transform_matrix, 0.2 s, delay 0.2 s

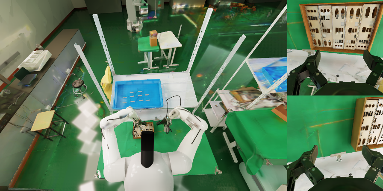R 428 -202 128, 12 21 -97, 5 97 22, 95. L 435 27 165, 13 -16 -98, 5 99 -16, 94. Camera -98 9 1373, 62 -3 -78, -9 -99 -3
right matrix: -0.992 0.046 0.120 0.428 0.071 0.974 0.214 -0.202 -0.108 0.221 -0.969 0.128; gripper: 0.095
left matrix: -0.990 0.046 0.132 0.435 0.025 0.987 -0.160 0.027 -0.137 -0.156 -0.978 0.165; gripper: 0.094

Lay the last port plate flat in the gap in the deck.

done
